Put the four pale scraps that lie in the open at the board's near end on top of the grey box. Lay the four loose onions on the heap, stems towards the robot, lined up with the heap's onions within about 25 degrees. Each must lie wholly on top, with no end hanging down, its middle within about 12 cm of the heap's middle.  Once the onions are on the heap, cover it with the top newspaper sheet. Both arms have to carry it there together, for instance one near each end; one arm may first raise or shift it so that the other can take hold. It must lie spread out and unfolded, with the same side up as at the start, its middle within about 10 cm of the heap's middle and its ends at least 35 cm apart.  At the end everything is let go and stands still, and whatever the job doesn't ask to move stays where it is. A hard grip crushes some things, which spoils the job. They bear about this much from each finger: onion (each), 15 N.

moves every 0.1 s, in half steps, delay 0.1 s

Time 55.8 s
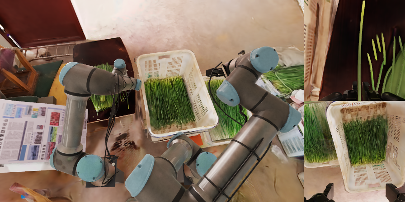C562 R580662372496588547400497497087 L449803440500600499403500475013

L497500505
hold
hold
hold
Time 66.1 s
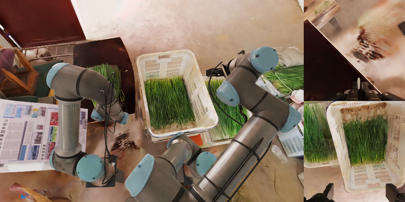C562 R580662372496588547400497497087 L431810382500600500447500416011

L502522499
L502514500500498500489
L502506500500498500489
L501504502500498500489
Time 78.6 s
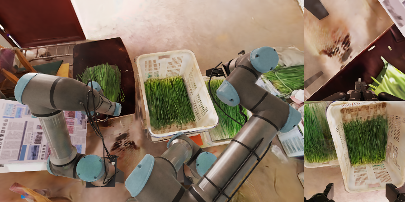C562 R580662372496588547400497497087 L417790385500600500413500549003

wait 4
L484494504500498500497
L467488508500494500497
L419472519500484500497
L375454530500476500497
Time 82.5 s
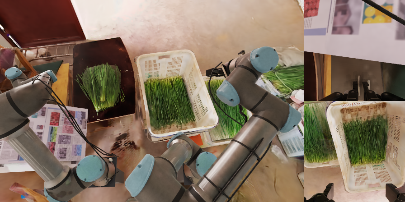C562 R580662372496588547400497497087 L310773398500600500403500477011

L685464510500418500500
L720484502500400500500
L741498493500388500500
L748522474500382500500
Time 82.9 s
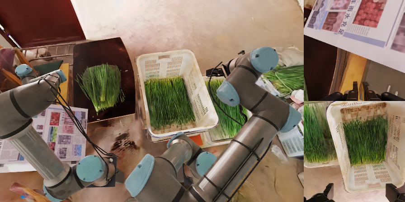C562 R580662372496588547400497497087 L332769399500600500416500445011

L748540456500380500500
L741560435500380500500
L735574419500380500500
L725588408500380500500
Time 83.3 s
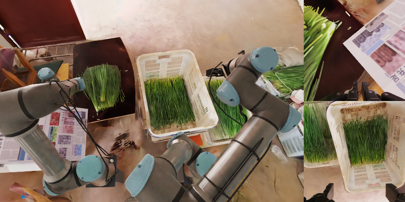C562 R580662372496588547400497497087 L362775394500600500453500412011

L719598401500380500500
L689614399500402500500
L659628400500422500500
L612618415500450500500
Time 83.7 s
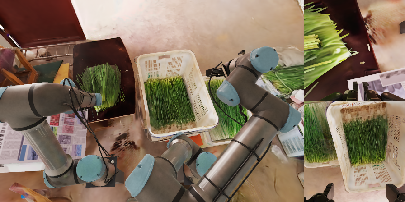C562 R580662372496588547400497497087 L387788382500600500497500400011

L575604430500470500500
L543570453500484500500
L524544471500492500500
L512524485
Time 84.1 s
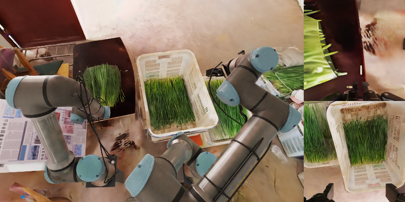C562 R580662372496588547400497497087 L396799375500600500510500400011

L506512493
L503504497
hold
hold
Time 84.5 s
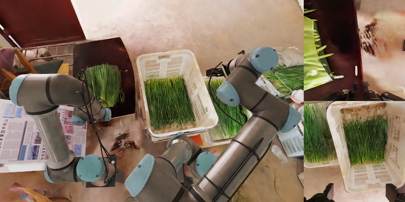C562 R580662372496588547400497497087 L396801374500600500510500401011

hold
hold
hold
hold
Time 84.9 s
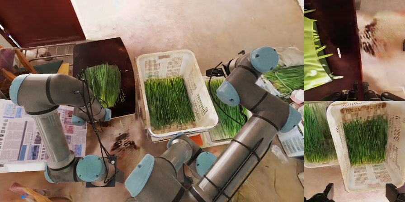C562 R580662372496588547400497497087 L396801374500600500510500401011

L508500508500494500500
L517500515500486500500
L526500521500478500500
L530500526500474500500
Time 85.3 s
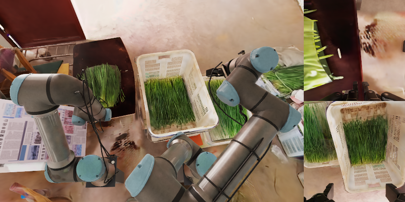C562 R580662372496588547400497497087 L397801374500600500514500401011

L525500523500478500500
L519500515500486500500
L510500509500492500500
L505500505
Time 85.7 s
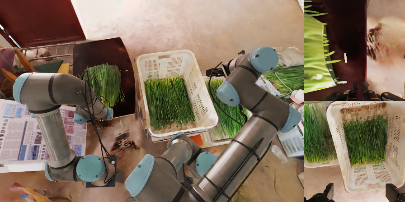C562 R580662372496588547400497497087 L400800377500600500522500402011

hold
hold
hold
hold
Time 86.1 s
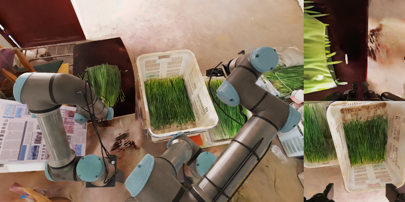C562 R580662372496588547400497497087 L401800377500600500523500403011

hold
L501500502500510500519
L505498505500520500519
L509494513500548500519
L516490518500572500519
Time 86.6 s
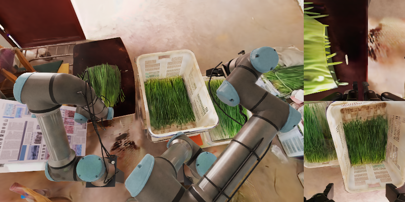C562 R580662372496588547400497497087 L401800378500600500518500402018

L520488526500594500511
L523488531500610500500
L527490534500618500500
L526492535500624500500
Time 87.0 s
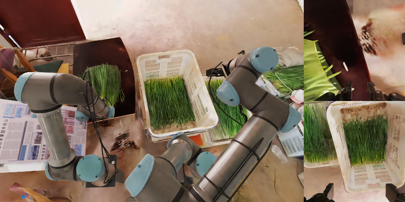C562 R580662372496588547400497497087 L403799381500600499478499402030

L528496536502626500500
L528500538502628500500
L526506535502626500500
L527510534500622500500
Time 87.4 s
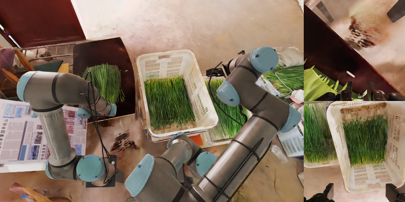C562 R580662372496588547400497497087 L407799385500600500432500427030

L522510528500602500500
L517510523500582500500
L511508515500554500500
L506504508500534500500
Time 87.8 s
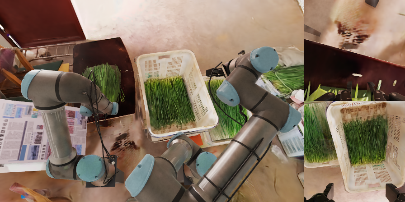C562 R580662372496588547400497497087 L409800388500600500408500460030

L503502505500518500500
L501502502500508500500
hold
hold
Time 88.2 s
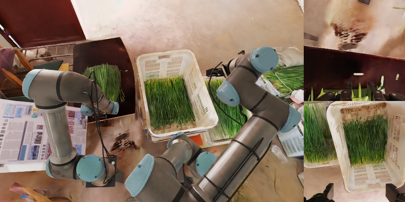C562 R580662372496588547400497497087 L410801389500600500406500467030

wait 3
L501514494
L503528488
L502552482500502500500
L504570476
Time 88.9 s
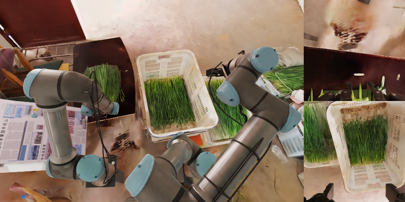C562 R580662372496588547400497497087 L410803389500600500406500467030

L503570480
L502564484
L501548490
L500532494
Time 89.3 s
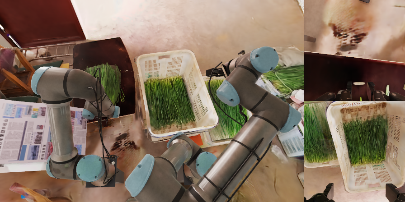C562 R580662372496588547400497497087 L410811386500600500405500468030

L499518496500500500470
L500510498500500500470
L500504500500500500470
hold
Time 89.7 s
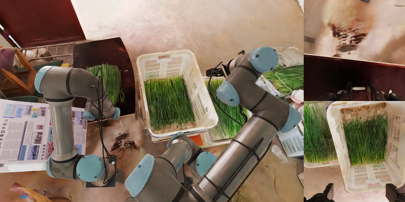C562 R580662372496588547400497497087 L410813386500600500405500468022

L500500500500500500478
L500498498500500500478
L500486498500500500478
L499474498
L497438503
L494406509
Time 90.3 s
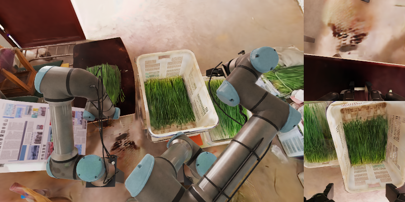C562 R580662372496588547400497497087 L410811386500600500405500468021

L486384521
L477370533
L477388535
L477406535
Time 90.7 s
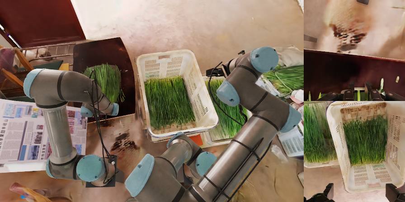C562 R580662372496588547400497497087 L409798389500600500405500468021

L483436525
L488460515
L494476509
L497486503
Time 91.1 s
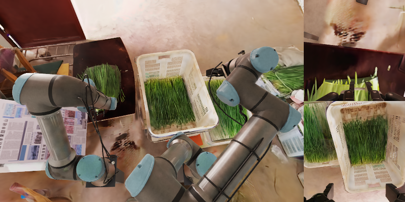C562 R580662372496588547400497497087 L407791392500600500405500468021

L498490501
L498494501
L498496501
L500498500
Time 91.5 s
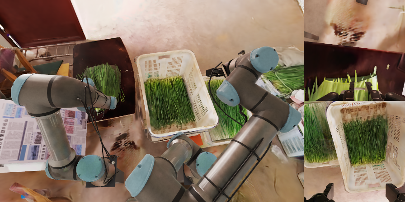C562 R580662372496588547400497497087 L406790392500600500405500468021

L500498500
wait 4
L485494502
L468488504
L421466511500504500490
L379446521
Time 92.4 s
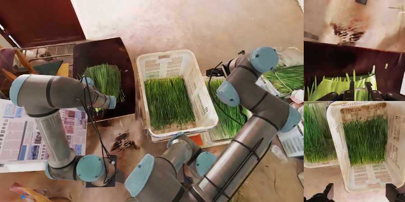C562 R580662372496588547400497497087 L404789392500600500405500468021

L335426526500508500490
L302412532500508500490
L279404533500510500490
L267398534500510500490
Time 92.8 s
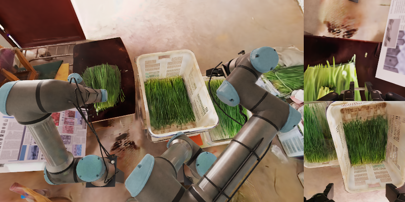C562 R580662372496588547400497497087 L384781396500600500404500471021

L257406529500510500490
L251414524500510500490
L244436516500510500490
L239456506500510500490
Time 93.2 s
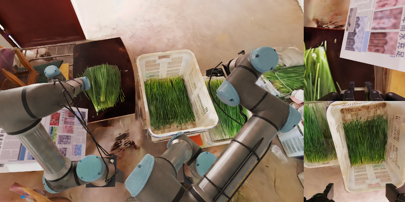C562 R580662372496588547400497497087 L355770400500600500403500475021

L248476500500510500490
L260490495500510500490
L305524490500508500490
L346554488
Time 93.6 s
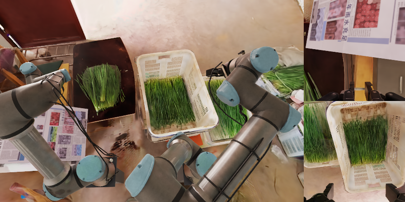C562 R580662372496588547400497497087 L326767400500600500402500479021

L398566489
L438568493
L466550496500500500514
L482532498500500500506
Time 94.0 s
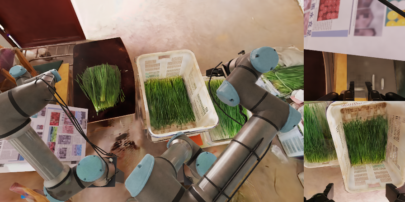C562 R580662372496588547400497497087 L314774399500600500402500480021

L490518499500500500506
L494510500500500500506
L496506501500500500506
L498504500500500500495
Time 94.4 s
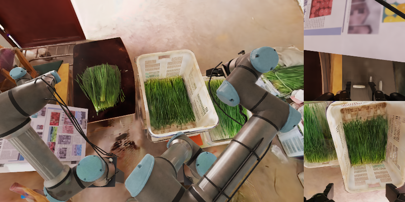C562 R580662372496588547400497497087 L313776399500600500402500480027

hold
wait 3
L506482501
L510464502
L548452504500502500500
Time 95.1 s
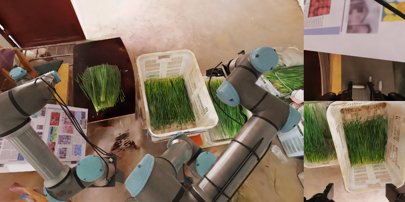C562 R580662372496588547400497497087 L313776399500600500402500480027

L587440508500504500500
L646452508500508500483
L692464509500510500483
L727488502500512500483
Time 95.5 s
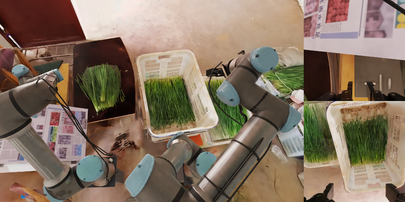C562 R580662372496588547400497497087 L325770400500600500402500482027

L745508494500514500490
L747540476500514500491
L745564461500514500500
L731594443500514500500
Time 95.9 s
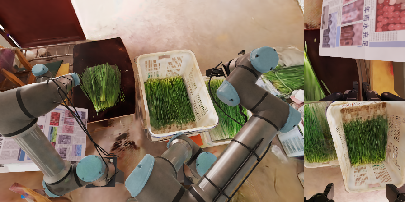C562 R580662372496588547400497497087 L354772399500600500401500488011

L720614428500514500500
L687636420500512500500
L656650414500510500500
L610636423
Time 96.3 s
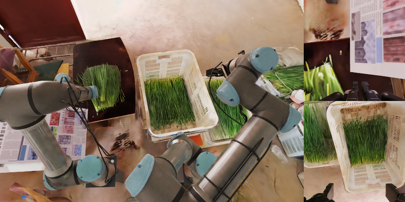C562 R580662372496588547400497497087 L379786391500600500400500493011

L574614434
L544576456
L524546471
L512524485
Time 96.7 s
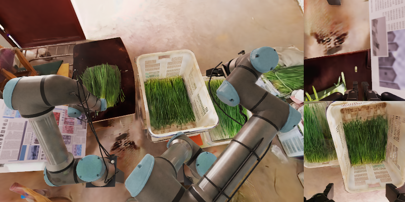C562 R580662372496588547400497497087 L387799384500600500400500495011

L506512491
L503506495
L503502497
hold
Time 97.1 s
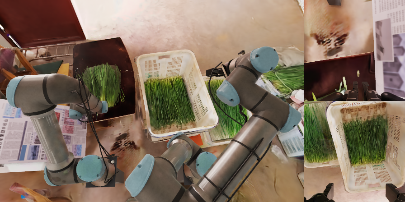C562 R580662372496588547400497497087 L388801383500600500400500495011

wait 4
L498510491
L496522483
L497548481
L497574481
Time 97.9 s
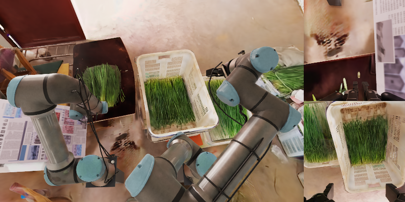C562 R580662372496588547400497497087 L388802382500600500400500495011

L497574487
L498570491
L499552496
L498536500
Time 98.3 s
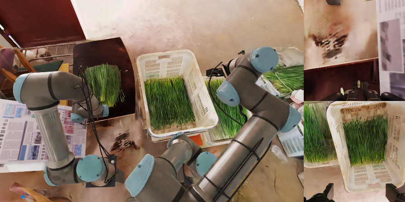C562 R580662372496588547400497497087 L388811380500600500400500495011

L498520500500500500489
L498512500500500500489
L498506500500500500489
hold
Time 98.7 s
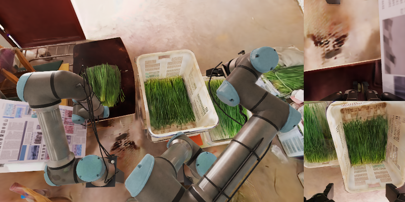C562 R580662372496588547400497497087 L388813380500600500400500495006

L500490500500500500494
L500478500
L500442500
L500408502
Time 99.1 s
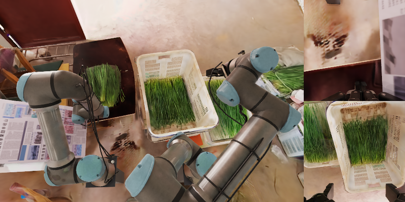C562 R580662372496588547400497497087 L388812380500600500400500495004

L503384513
L506370524
L507388529
L509408531
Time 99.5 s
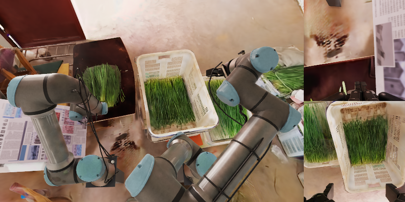C562 R580662372496588547400497497087 L388798382500600499400500495004

L506438524
L506462516
L504480509
L502488507
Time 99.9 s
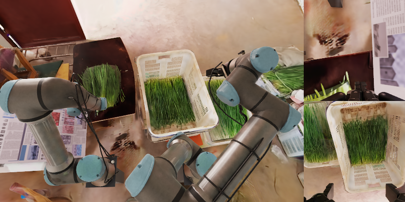C562 R580662372496588547400497497087 L389791384500600499400500495004

L501494504
L501496502
hold
hold
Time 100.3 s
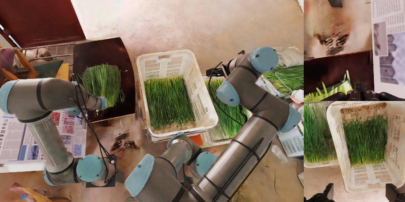C562 R580662372496588547400497497087 L389791385500600499400500495004

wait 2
L484490506
L470482513500498500496
L431454536500494500496
L395430556500492500496
L357404577500490500496
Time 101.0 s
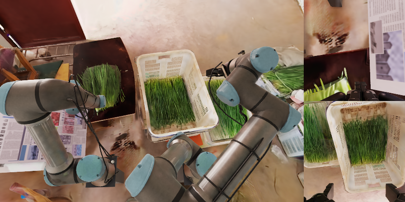C562 R580662372496588547400497497087 L384787388500600500400500494004

L329386591500488500496
L300384590500488500496
L281388583500486500496
L262412561500486500496
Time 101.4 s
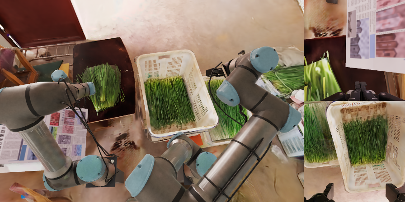C562 R580662372496588547400497497087 L364774399500600500401500489004

L248436541500486500496
L249464521500486500496
L257484507500488500496
L299522495500490500496
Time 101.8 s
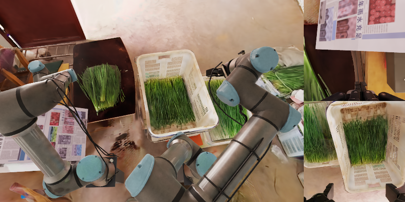C562 R580662372496588547400497497087 L334767404500600500401500483004

L340554488500494500496
L393566490
L432568491
L462552495500498500514
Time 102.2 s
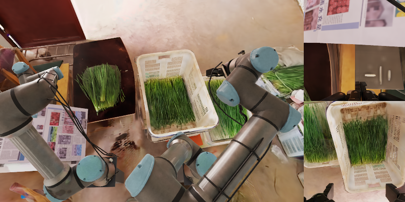C562 R580662372496588547400497497087 L317772403500600500402500480004

L480534497500500500507
L490520498500500500507
L494512499500500500507
L496508499
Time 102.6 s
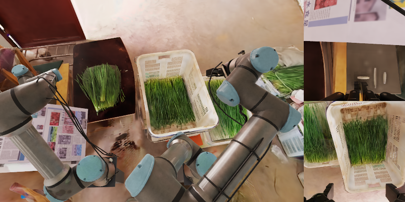C562 R580662372496588547400497497087 L314775403500600500402500480015

L499506498
L499504498
hold
hold
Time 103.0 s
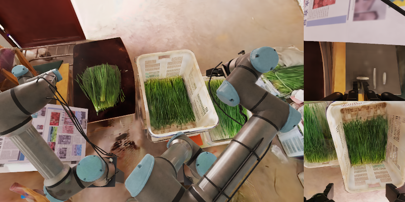C562 R580662372496588547400497497087 L314776403500600500402500480011

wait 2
L504488501
L508474502
L525454506493504494525
L542434513488508489525
L573436523474522473525
L598442529459534459525
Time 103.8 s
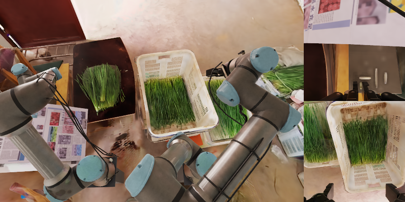C562 R580662372496588547400497497087 L317772403503600496402502482019

L620456530447544447517
L637472530437550439500
L641488521434554436500
L643500514432556433500
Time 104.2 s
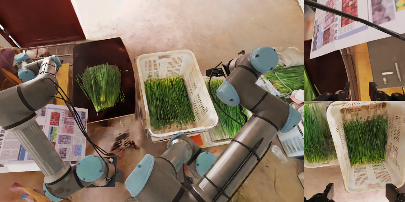C562 R580662372496588547400497497087 L332767407522593472402522498036

L638518500431556431500
L633532488431556431500
L626550474429556430500
L621564463429556430500
